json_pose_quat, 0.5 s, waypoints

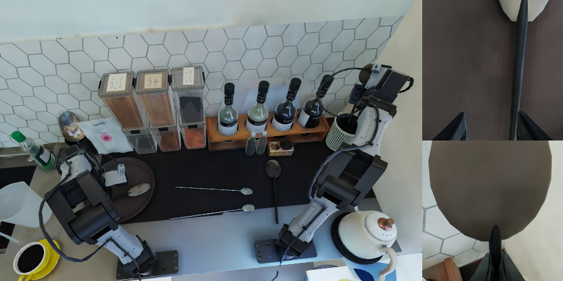R 439 -567 286, 80 -37 -46, -41 -91 2, 7. L 256 390 50, 3 2 -100, -94 -35 -4, 38. Camera -126 10 888, 56 -3 -82, -10 -99 -3
{"right": {"position": [0.439, -0.567, 0.286], "rotation": [0.119, 0.838, -0.173, 0.504], "gripper": 0.007}, "left": {"position": [0.256, 0.390, 0.050], "rotation": [0.019, -0.821, 0.570, -0.008], "gripper": 0.038}}

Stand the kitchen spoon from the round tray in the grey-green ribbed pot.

{"right": {"position": [0.445, -0.581, 0.312], "rotation": [0.131, 0.818, -0.161, 0.537], "gripper": 0.000}, "left": {"position": [0.242, 0.382, 0.047], "rotation": [-0.004, -0.821, 0.571, 0.005]}}
